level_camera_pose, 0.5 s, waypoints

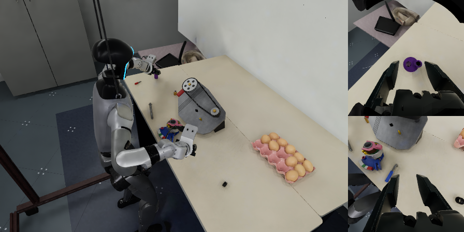R 65 755 650, 30 63 71, 91 3 -41, 35. L -116 813 1308, 44 62 65, 83 -1 -55, 56. Camera 863, 0 67 74, 100 0 0
R516689413530563571591503459035 L471703577544562565583499445056

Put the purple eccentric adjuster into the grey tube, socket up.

R518689411532564570590501457036 L471704577544562565583499444056
